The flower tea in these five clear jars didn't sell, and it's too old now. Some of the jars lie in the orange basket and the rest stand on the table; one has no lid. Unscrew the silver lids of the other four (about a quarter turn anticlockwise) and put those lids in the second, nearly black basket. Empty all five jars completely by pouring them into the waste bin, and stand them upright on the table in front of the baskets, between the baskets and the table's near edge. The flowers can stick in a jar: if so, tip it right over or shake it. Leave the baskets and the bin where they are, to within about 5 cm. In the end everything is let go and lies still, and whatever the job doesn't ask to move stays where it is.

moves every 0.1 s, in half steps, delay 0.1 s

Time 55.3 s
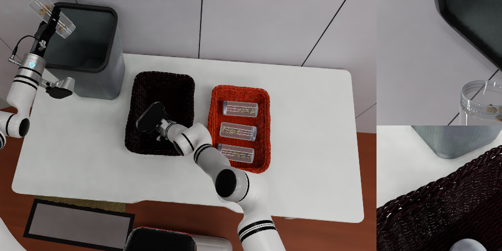C571 R471769349464582545562485577061e526669278 L406686401518499598418555515051e387651281

L500496500517500585490e502500502
L500496502517500585490e500500500
L496502500509498545490
L498504500501498508490
L502500500491500455490
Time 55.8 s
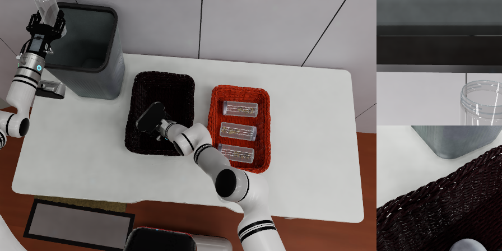C571 R471769349464582545562485577061e526669278 L405686401518498598402503518051e387651281

L502500500484502411490
L496504498481502403490
L492508497480502404490
L494506499480500404490
L492506499480500404490
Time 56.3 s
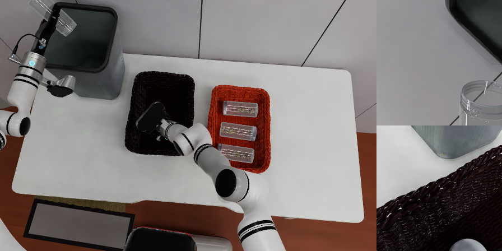C571 R471769349464582545562485577061e526669278 L406685401518498598446583512051e386652280

L494506497490500445490
L492506497497498492490
L496506498
hold
hold
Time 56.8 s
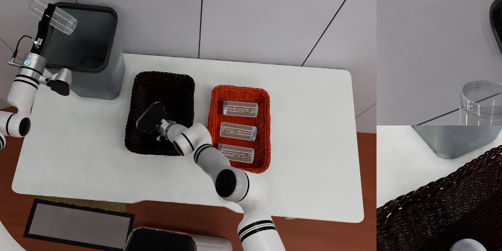C571 R471769349464582545562485577061e526667278 L406686401518499598467594507051e384652278

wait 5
R504480496 L518502482493506495490
R507462493 L540504461487510487490
R529454505502492496500 L545502453484510486490
R545460507501488494500 L545502451484510486490
R559462504497490492500 L545502451484512486490
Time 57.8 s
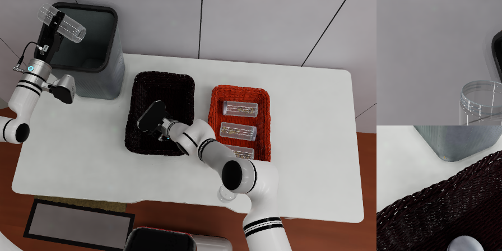C571 R475762347464583542558485580061e531658282 L416687392526507596476597499051e381646275

R562460499495490492500 L545504451484512486490
R564458501497492494500 L545504451484512486490
R566460499497492492500 L547506451482510486490
R568464497495492492500 L547506451482510486490
R570468496495492492500 L551506452484512486490
